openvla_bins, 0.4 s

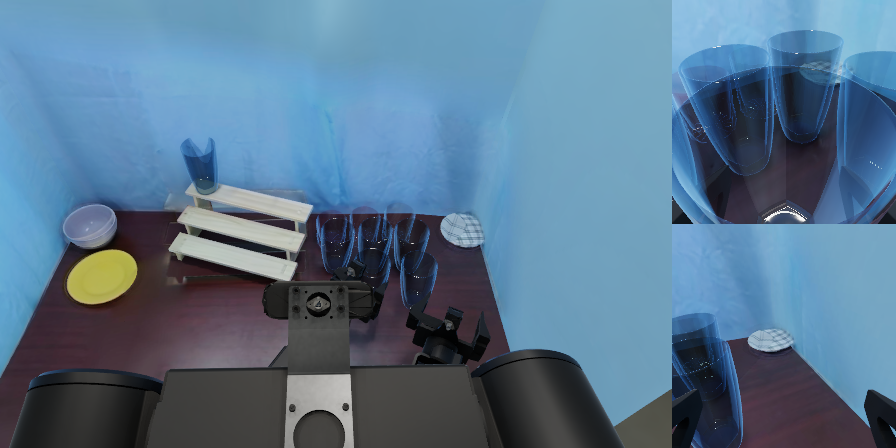R 227 160 872, 42 -65 64, 91 33 -26, 99. L 76 116 984, 56 -44 70, 82 44 -37, 67. Camera 908, 2 -66 -75

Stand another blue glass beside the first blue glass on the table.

128 128 128 128 128 128 254 128 136 136 128 127 127 242
